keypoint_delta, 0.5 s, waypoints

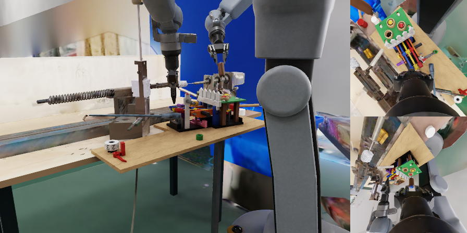R 187 61 1132, -2 59 -81, 99 -8 -8, 25. L -4 194 994, 5 99 10, -3 10 -99, 0. Camera 307, 0 25 97, 100 0 0

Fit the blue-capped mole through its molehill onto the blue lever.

R452496442574550551522558572 L500500500
